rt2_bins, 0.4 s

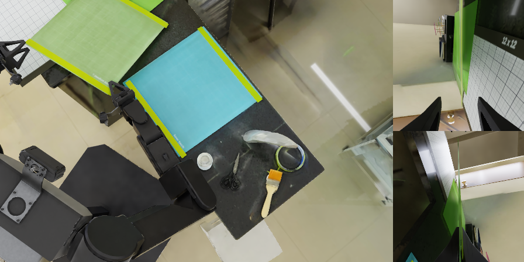R 378 131 84, 33 94 -9, 23 1 97, 1. L 324 455 96, 94 -26 -21, -22 -1 -97, 42. Camera 210 -319 1288, 15 10 -98, 54 -84 0

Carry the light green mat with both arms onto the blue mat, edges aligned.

0 128 128 128 128 128 128 255 152 121 127 129 127 128 161
